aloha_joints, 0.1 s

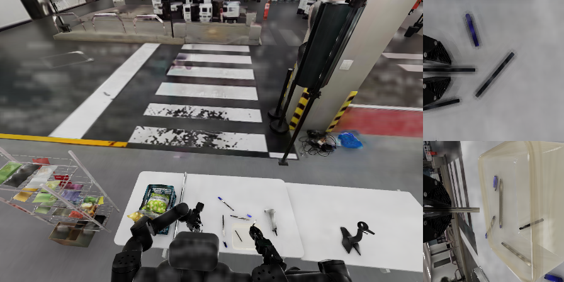R joints -73 -82 146 -114 108 46 20, 344 -310 175, 83 29 -48, -21 95 22, 8. L joints -46 20 -67 -69 107 60 59, 365 74 14, 0 0 -100, -33 -95 0, 18. Camera -56 -59 1377, 70 3 -72, 5 -100 1
[-0.810, 0.346, -1.176, -1.196, 1.871, 1.051, 1.023, 0.18, -1.280, -1.439, 2.550, -1.998, 1.893, 0.809, 0.355, 0.08]

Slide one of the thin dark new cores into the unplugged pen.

[-0.811, 0.347, -1.176, -1.198, 1.875, 1.053, 1.026, 0.14, -1.280, -1.439, 2.550, -1.998, 1.893, 0.809, 0.355, 0.00]
